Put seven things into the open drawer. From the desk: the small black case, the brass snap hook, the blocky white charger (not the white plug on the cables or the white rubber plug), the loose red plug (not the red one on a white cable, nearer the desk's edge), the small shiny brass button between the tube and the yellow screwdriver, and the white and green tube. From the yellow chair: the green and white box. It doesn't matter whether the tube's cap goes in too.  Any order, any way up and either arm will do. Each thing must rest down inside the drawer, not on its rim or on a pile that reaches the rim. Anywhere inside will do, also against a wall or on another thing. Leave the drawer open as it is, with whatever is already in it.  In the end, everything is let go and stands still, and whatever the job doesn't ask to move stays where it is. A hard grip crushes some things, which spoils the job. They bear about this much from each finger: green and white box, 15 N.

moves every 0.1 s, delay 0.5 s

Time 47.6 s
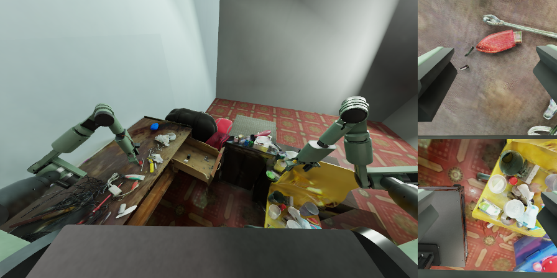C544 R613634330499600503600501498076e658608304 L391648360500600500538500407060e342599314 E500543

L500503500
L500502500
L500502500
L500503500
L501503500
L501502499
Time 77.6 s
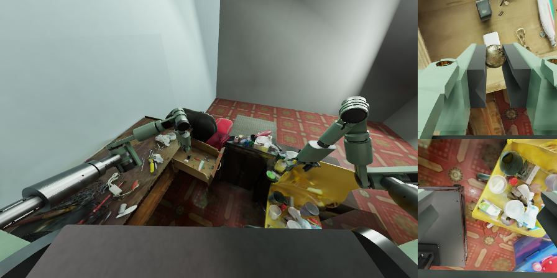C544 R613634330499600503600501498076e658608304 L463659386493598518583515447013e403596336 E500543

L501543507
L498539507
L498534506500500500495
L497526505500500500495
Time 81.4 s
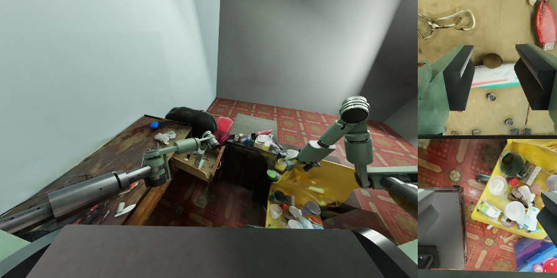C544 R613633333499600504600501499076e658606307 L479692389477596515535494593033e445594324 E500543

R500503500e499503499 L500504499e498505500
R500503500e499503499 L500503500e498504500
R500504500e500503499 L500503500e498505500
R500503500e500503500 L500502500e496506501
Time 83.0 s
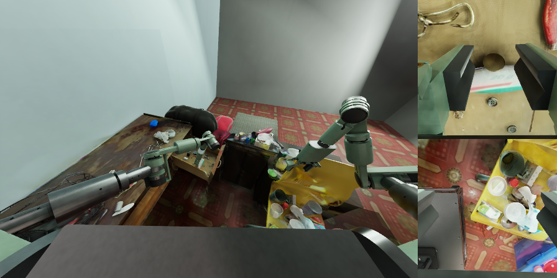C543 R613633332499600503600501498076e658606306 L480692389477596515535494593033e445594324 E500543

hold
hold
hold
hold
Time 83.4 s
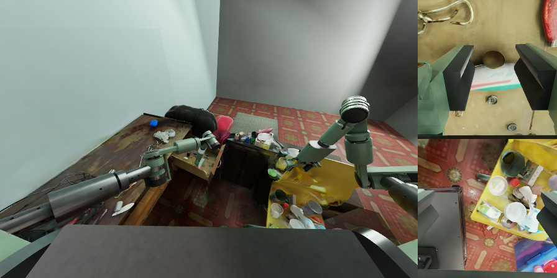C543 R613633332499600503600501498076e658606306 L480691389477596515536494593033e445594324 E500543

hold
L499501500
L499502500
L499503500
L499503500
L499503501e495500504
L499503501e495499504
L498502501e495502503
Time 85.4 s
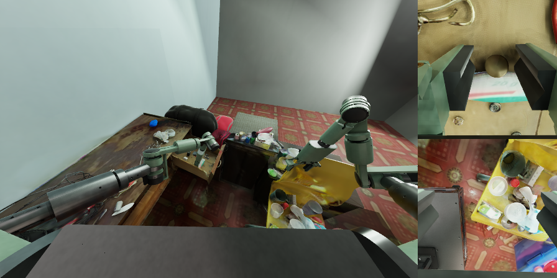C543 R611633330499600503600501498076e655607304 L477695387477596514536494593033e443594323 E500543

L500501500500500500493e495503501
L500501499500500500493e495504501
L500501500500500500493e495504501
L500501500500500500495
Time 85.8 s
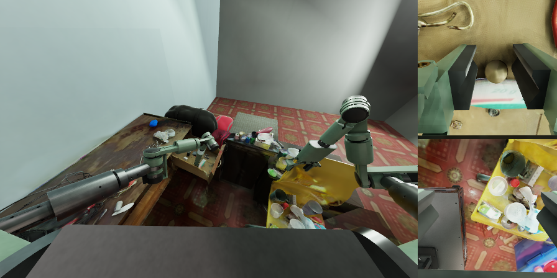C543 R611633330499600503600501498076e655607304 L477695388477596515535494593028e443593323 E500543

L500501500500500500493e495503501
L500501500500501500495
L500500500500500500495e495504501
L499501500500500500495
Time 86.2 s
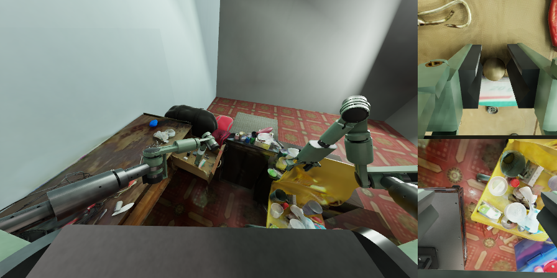C543 R611633330499600503600501498076e655607304 L477695388477596515536494593019e442593323 E500543

L500501500500500500495e496503501
L500501501500500500495
L501501500500500499495e496503501
L500500500500500500495
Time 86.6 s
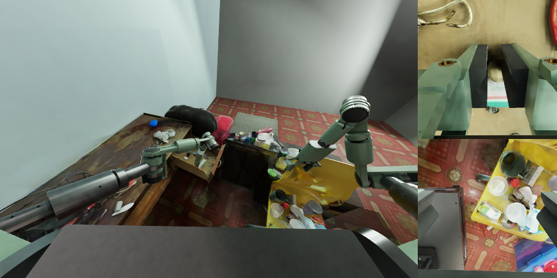C543 R611633330499600503600501498076e655607304 L477695387477596515536494593011e442593324 E500543

L500500500500500500507
L501499499
hold
hold
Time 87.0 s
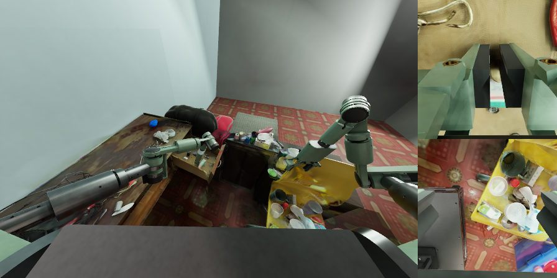C543 R611633330499600503600501498076e655607304 L477695387477596515536494593008e443593323 E500543

hold
hold
L501499500500500500524
L501498500500500500524
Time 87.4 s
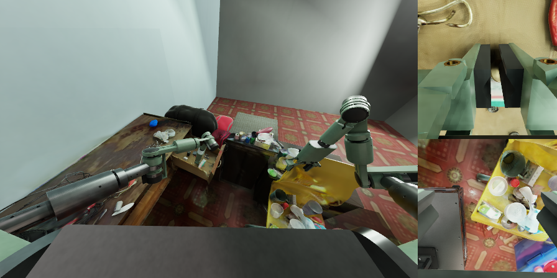C543 R611633330499600503600501498076e655607304 L477695387478596515536494593007e441594324 E500543

L501499500500500500518
L501500500500500500505
hold
hold
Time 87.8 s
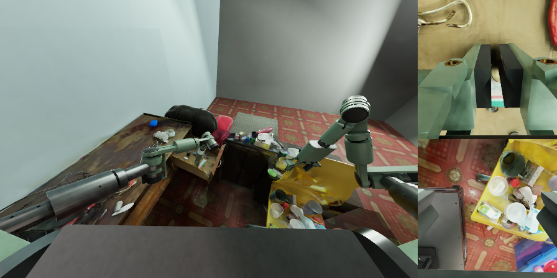C543 R611633330499600503600501498076e655607304 L477695387478596515536494593009e441594324 E500543

hold
hold
L500501500
L501502500500502500500
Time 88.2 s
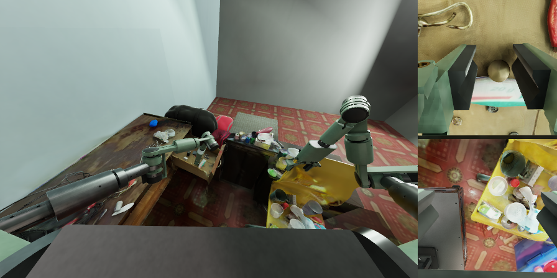C543 R611633330499600503600501498076e655607304 L477694388478596515536494593029e441593324 E500543

L502503501
L501503501499502501500
L501502500
L503502500500502500500e501498501
L501503501e500498501
L499502501
L501501500
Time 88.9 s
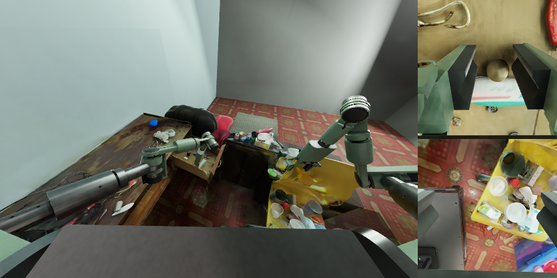C543 R611633330499600503600501498076e655607304 L477695388478596515537494593029e442593324 E500543

L502502500500501500500
L502502500
L502502500
L502503500e509497495
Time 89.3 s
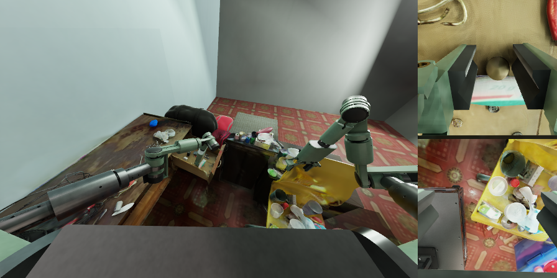C543 R611633330499600503600501498076e655607304 L478696388477596515540495592029e445592322 E500543

L502503499
hold
hold
hold
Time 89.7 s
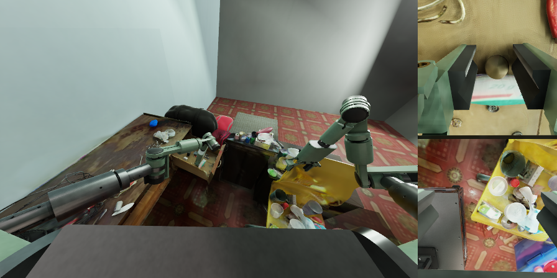C543 R611633330499600503600501498076e655607304 L478696388478596515540495591029e447592321 E500543

hold
L500501500500500500495
L500501500500500500495
L500501500500500500495
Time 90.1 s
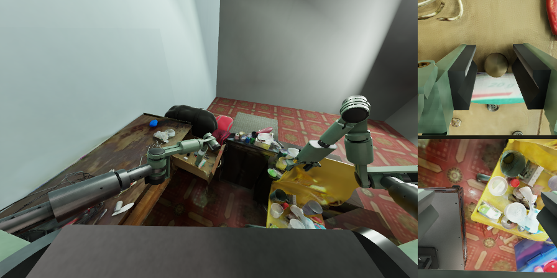C543 R611633330499600503600501498076e655607304 L479696388478596515541495591029e448591320 E500543

L500501500500500500493
L501501500500500500495
L500501501500500500493
L500500501500500500493
L500500500500500500495
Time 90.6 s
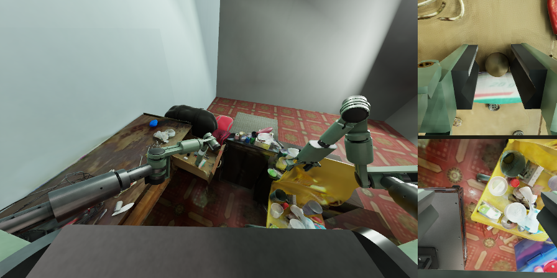C543 R611633330499600503600501498076e655607304 L479696388478596515541495591026e448591320 E500543

L500501500500500500494
L499501500500500500495
L500501500500500500495
L500501500500500500507
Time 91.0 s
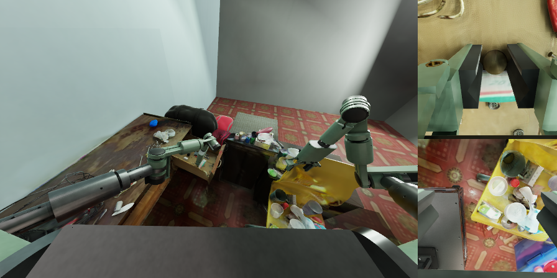C543 R611633330499600503600501498076e655607304 L479696387478596515541495591018e449591320 E500543

hold
hold
hold
L500493500
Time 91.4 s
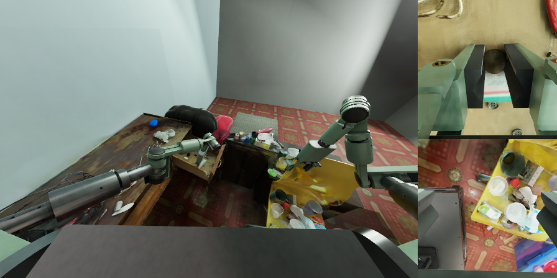C543 R611633330499600503600501498076e655607304 L479696388478596515541495591015e448591320 E500543

L499486500501500500500
L493486504e469496521
L490487506
L490497506
L492507504
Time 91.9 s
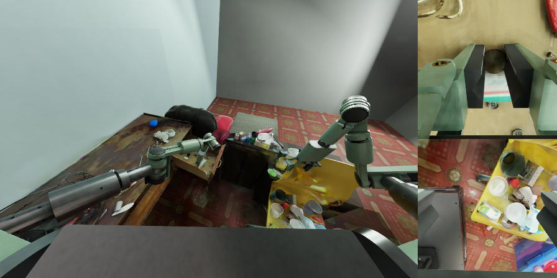C543 R611633330499600503600501498076e655607304 L480696387478596515541495591015e447591321 E500543

L495511502
L497512501
L499507500500501500514e499502500
L500502499500501500514e496500502
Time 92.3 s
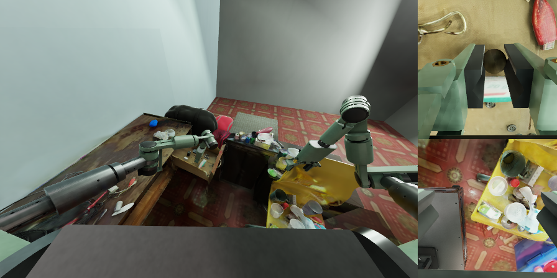C543 R611633330499600503600501498076e655607304 L477691389478596516541494591015e438589328 E500543

L500501500500500500511
L499500500
hold
hold
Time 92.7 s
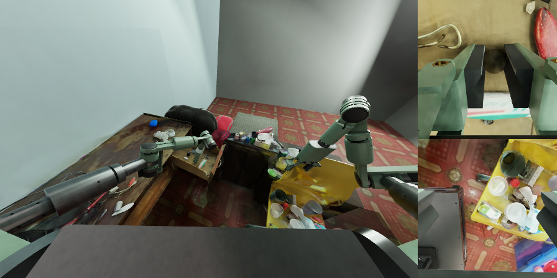C543 R611633330499600503600501498076e655607304 L475695390478596516541494591016e439591327 E500543

hold
hold
hold
hold
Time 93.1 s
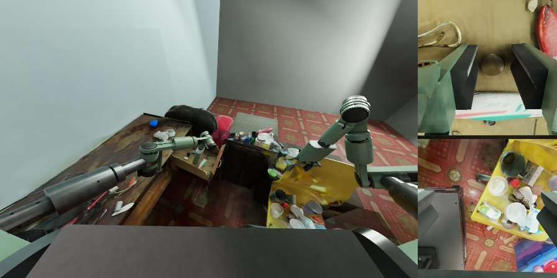C543 R611633330499600503600501498076e655607304 L475695390478596516542494591027e438590328 E500543

hold
hold
R501513498500496499500 L503492498
R503525497501492499500 L505483497
R504541491502487498500e531502464 L506466496
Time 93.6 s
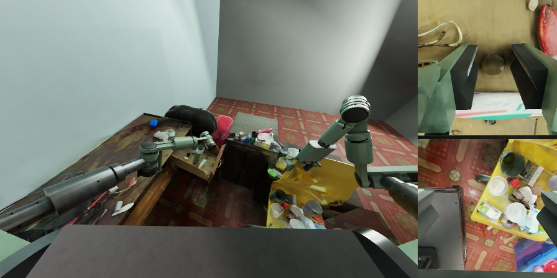C543 R611633330499600503600501498076e656607303 L475695390478596516542494591027e437590328 E500543

R505554486502483497500e534503455 L508452494
R505556479502481497500 L506444495498512499507
R503556474502481497500 L502440495496523499507
R500554469501481497495 L498439496496525499512
R499551465501481496495 L496439496495526499510
R496547461502481496494 L491440495495526499514
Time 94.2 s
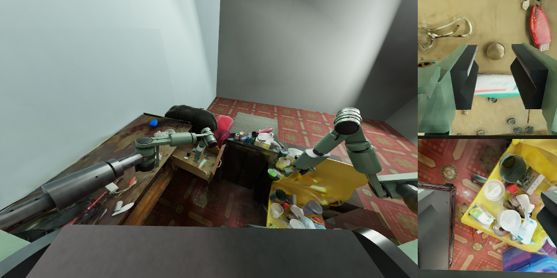C543 R611643329500600506599500511076e662608296 L477687388478596516541494591027e434587332 E500543

R494544457502481497500 L488441493495526498510
R493543455502480497500 L476447491495526498514
R493542454502480497500 L465452488495526499510
R492544454502483498500e498499446 L455462486494526499514
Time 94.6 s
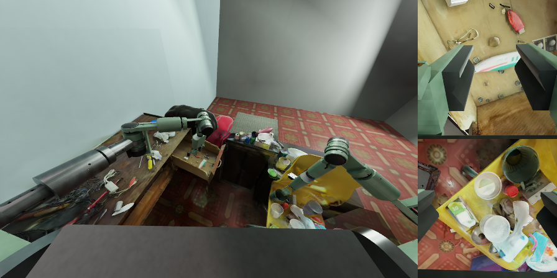C543 R612670317503600509590494544074e672611273 L478658385485597516569499572035e420573342 E500543

R494544459502482497500e500495460 L449469485494526499510
R497548470500490498495 L446474485495526498515e443498495
R499548481499498500495 L445476484495526498511e445500491
R500534490 L451480485495522499513
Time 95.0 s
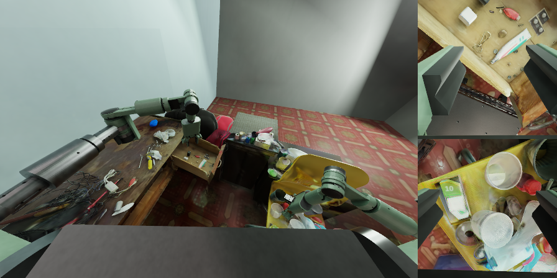C543 R609689299505599514571487569071e673614253 L470634381493599512593502537049e404562347 E500543

R501521495 L457482487496519499509
R500509498 L471488491497513500507
L483493496498506500505
Re498501495 L494497498499503500500
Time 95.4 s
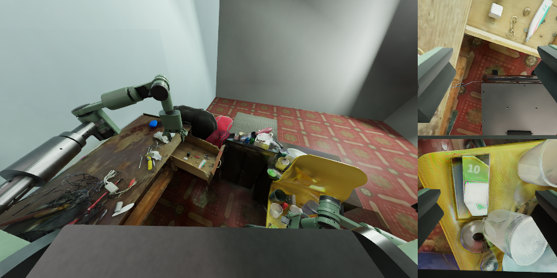C543 R609709287504599517556484581069e674615239 L451621376498600506600502495064e383557349 E500543

Re498501495
hold
hold
hold
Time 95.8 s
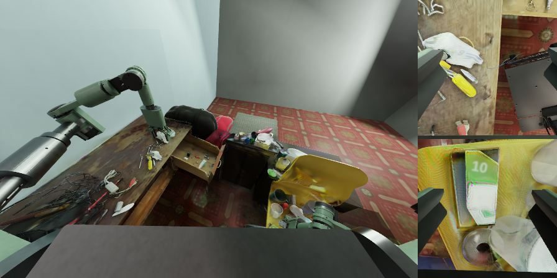C543 R609717285504599516556484581066e672616236 L435614372500600500596500470073e368556346 E500543

R501507500
R503515499500501501500
R504523498500502503491
R504528498500503503491
R504524499499502501492
R501518500
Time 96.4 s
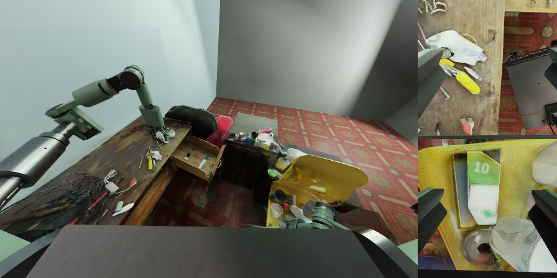C543 R609718285504599516556484581066e672616235 L434614372500600500595500469073e367555345 E500543

R500515500
R500513502
R500506501500500501488
R500501500500500501488
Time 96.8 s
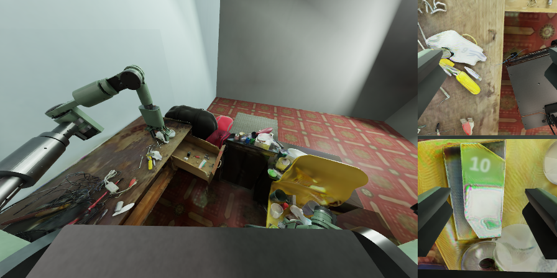C543 R610727285502599516559486580058e671616234 L434614372500600500595500469073e367555345 E500543

R500500500500500500491
hold
hold
hold
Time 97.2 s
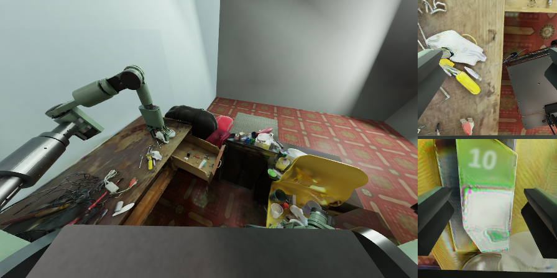C543 R611734285501599515559487579055e669618234 L434614372500600500595500469073e367555345 E500543

hold
R500499500500500500495
R500499500500500500495
hold
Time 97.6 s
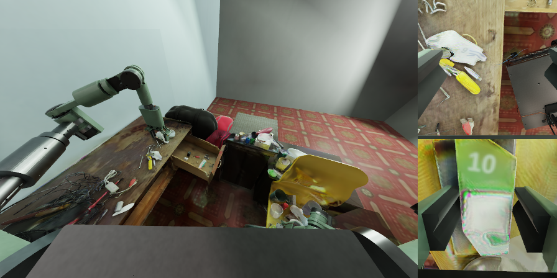C543 R611734285501599515559487579042e669618234 L434614372500600500595500469073e367555345 E500543

hold
hold
hold
hold
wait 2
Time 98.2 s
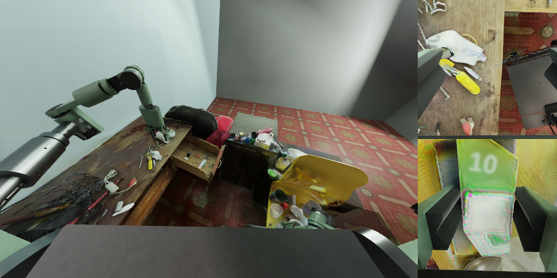C543 R611734285501599515559487579040e670617234 L434614372500600500595500469073e367555345 E500543

hold
R499489500
R500479500
R500468501
R501459500
R501469500
R501482500
R501492500
R500498500
hold
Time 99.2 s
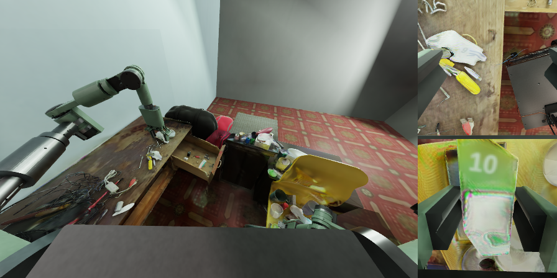C543 R610724285500599516559487580040e672615234 L434614372500600500595500469073e367555345 E500543

hold
R497492506
R493485511501499500500
R486473521502498500500
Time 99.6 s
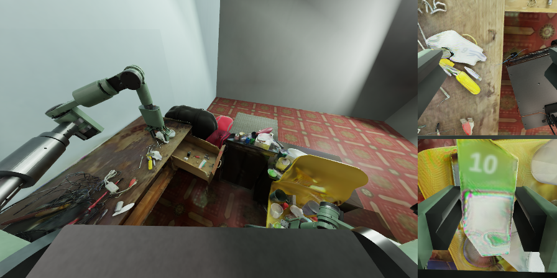C543 R610717285500599516559487580040e674613235 L434614372500600500595500469073e367555345 E500543

R482462529502498501500
R479456534502497501500
R477454536503497501500
R474455538503497501500
R473457537502497501500
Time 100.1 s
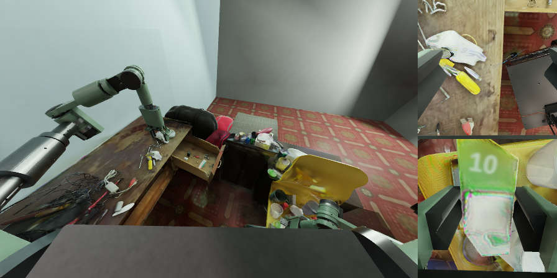C543 R609712288501599516558487580040e674614238 L434614372500600500595500469073e367555345 E500543

R470460538502497501500
R467462539503498501500e454521547
R463464541503498501500e452516552
R461468540502497502500
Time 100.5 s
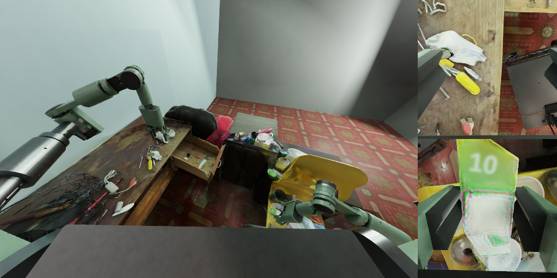C543 R600694302499598519556485582040e668620252 L434614372500600500595500469073e367555345 E500543

R459471542503497502500
R458475541503497501500
R455479541502497501500
R453481541502497501500
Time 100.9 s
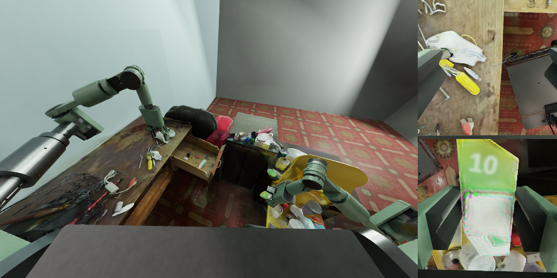C543 R587677319498598522553482583040e652628272 L434614372500600500595500469073e367555345 E500543

R452484541503497501500
R452487540503497501500
R453487539502497501500
R453486539502497501500e463478531
